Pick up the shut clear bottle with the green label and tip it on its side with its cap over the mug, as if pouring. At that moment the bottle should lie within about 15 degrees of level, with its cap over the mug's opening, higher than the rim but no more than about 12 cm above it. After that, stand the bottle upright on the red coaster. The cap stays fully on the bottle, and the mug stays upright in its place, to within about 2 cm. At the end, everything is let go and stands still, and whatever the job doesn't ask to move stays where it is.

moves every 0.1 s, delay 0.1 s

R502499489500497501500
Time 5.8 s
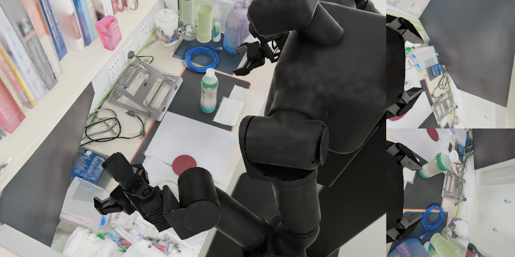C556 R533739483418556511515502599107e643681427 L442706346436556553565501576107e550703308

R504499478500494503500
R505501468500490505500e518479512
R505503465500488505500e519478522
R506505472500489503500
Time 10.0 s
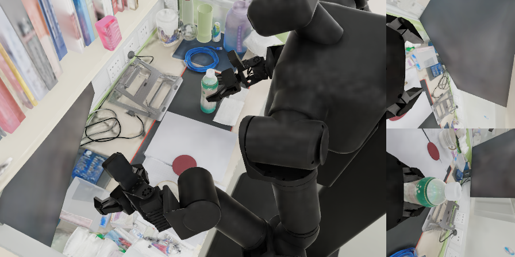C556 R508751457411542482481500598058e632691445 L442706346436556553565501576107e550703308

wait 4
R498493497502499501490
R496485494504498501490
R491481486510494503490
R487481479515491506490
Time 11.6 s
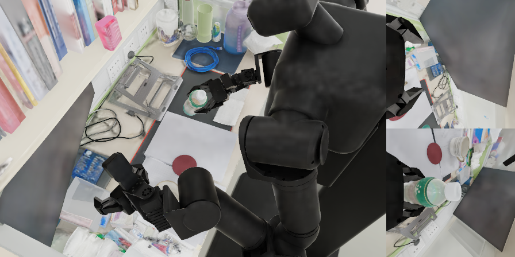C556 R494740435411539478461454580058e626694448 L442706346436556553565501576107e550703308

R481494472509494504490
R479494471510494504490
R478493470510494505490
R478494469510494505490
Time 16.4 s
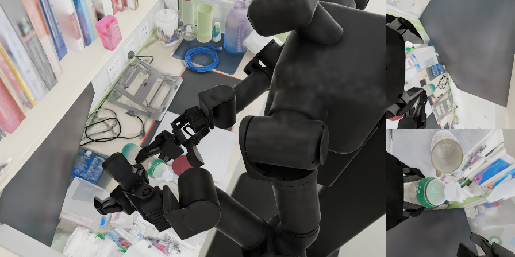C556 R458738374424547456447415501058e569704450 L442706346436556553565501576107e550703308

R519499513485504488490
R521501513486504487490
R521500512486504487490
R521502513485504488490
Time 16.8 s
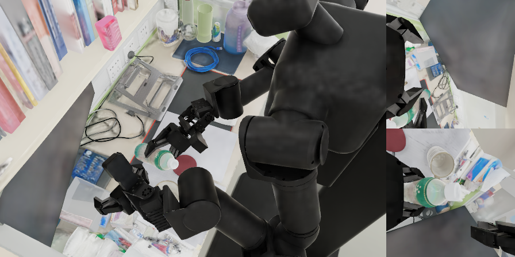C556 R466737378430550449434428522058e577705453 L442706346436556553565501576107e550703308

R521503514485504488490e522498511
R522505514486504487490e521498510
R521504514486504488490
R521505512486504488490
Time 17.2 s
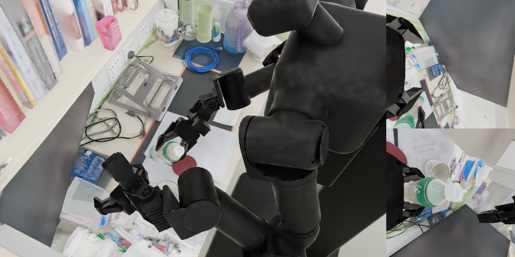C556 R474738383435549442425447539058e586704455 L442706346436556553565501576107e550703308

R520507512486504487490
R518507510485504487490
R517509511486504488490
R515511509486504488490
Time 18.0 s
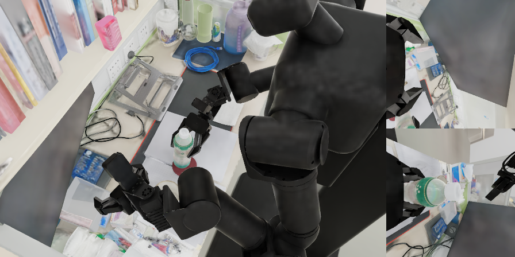C556 R486744389444543429420493559058e597704454 L442706346436556553565501576107e550703308

R503507500495501496490
R502506501498500498490
R501506500
R501506499
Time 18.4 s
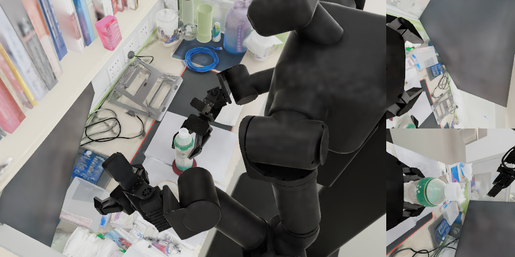C556 R487747390445542428420499561058e598704453 L442706346436556553565501576107e550703308

R500505499
R501505499
R501503499
R501502499
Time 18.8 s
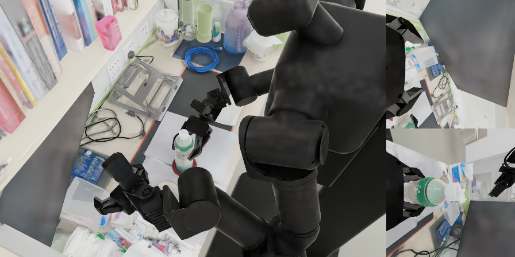C556 R487749390445542428420499560058e597704452 L442706346436556553565501576107e550703308

R501502499
R501502499
R501502499
R501502499
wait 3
R501501500500500499522
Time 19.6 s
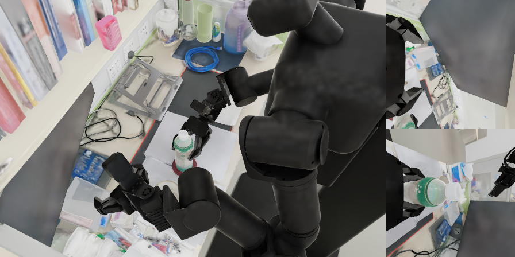C556 R486749389445542428420499560058e597704452 L442706346436556553565501576107e550703308

R501501500500500499522
R501501500500500499519
R500499500500500500506
hold
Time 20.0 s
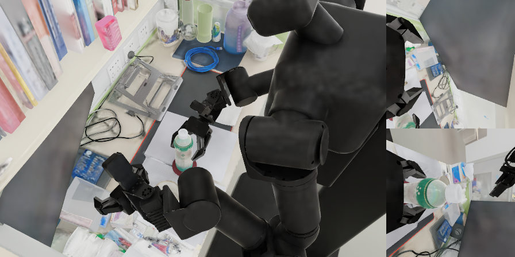C556 R487749389445542428420500561078e597704452 L442706346436556553565501576107e550703308

hold
hold
R506494508500500500529
R512489516500500500529
R518480527500501500520
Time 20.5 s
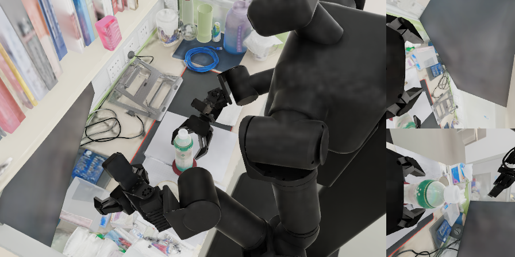C556 R488747391445542427420500560094e599703454 L442706346436556553565501576107e550703308

R522471532500501500505
R522461531
R520455527
R511471515
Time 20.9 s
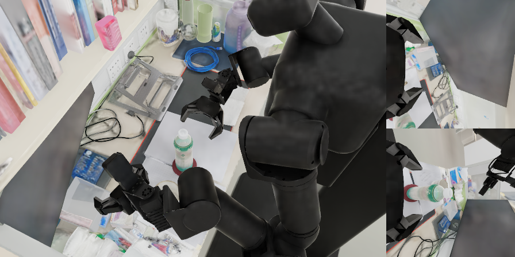C556 R496734402445542428421501561107e609699461 L442706346436556553565501576107e550703308

R504491506
hold
hold
hold
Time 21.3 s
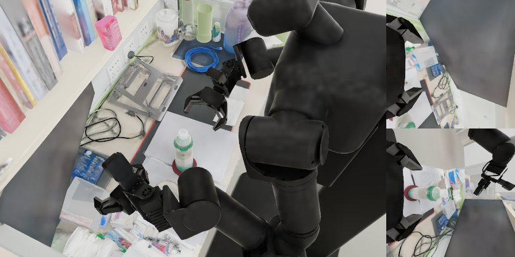C556 R498729404445542428421501561107e612696464 L442706346436556553565501576107e550703308

hold
hold
hold
hold
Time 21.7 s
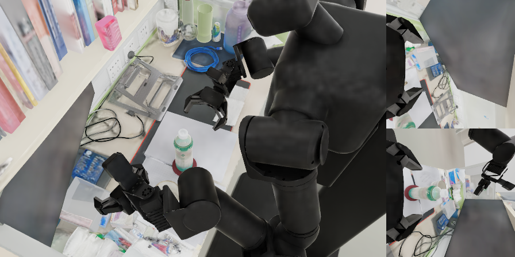C556 R498729404445542428421500561107e612696464 L442706346436556553565501576107e550703308

hold
hold
hold
hold
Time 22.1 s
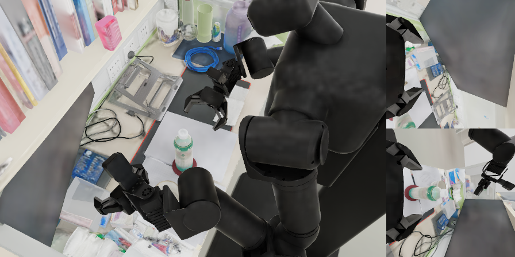C556 R498729404445542428421500561107e612696464 L442706346436556553565501576107e550703308

hold
hold
hold
hold
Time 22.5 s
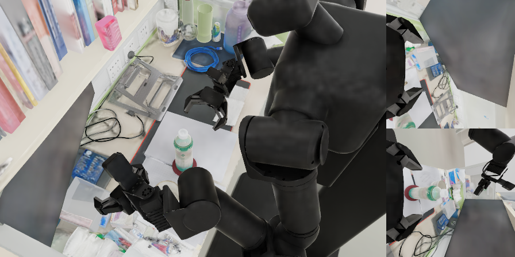C556 R498729404445542428421500561107e612696464 L442706346436556553565501576107e550703308

done
